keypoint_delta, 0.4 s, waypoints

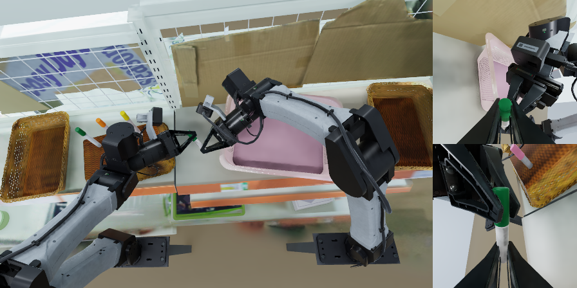R -77 627 248, -78 39 -49, -3 76 64, 11. L -115 601 274, 78 33 53, 50 -84 -22, 13. Camera 760, -7 92 38, 100 7 0

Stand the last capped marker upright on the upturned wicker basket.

R499500500502485485502519515 L501501500495509500506492495
